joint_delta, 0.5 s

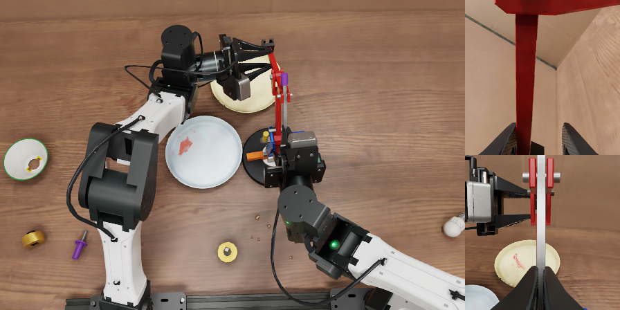R joints 53 70 30 24 48 11, 304 -55 240, 98 8 -16, 8 -100 2, 5. L joints -15 126 82 40 67 64, 479 -29 218, 15 -99 -2, -51 -6 -86, 31. Camera 36 40 917, 32 1 -95, -2 -100 -1

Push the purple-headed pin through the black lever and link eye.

R500500503498500500495 L549463459491541519501
